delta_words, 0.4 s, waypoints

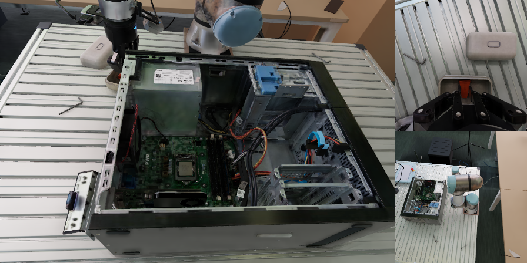R -150 462 540, 0 100 0, 26 0 97, 25. Camera 484, 8 80 60, 99 -10 0

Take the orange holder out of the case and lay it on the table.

R left 21 up 62 near 5 ccw 11 close 13
